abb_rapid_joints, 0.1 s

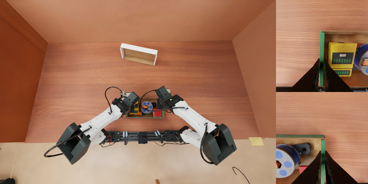R joints 32 77 40 -44 6 32, 209 -144 50, 20 -1 -98, -3 -100 0, 9. L joints -45 79 43 -44 -7 -41, 187 98 51, 20 -1 -98, -3 -100 1, 9. Camera 39 25 878, 30 0 -95, -1 -100 0
T_ROB_R: MoveAbsJ [31.7,76.9,40.3,-43.7,6.4,32.3], vmax, fine, tool0;
T_ROB_R: g_MoveTo 8.6;
T_ROB_L: MoveAbsJ [-44.9,79.2,42.5,-44.5,-7.3,-41.5], vmax, fine, tool0;
T_ROB_L: g_MoveTo 8.5;

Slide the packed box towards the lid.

T_ROB_R: MoveAbsJ [26.5,84.5,47.2,-40.9,4.5,26.9], vmax, fine, tool0;
T_ROB_R: g_MoveTo 0.0;
T_ROB_L: MoveAbsJ [-38.3,84.6,49.0,-42.5,-5.9,-34.4], vmax, fine, tool0;
T_ROB_L: g_MoveTo 0.0;
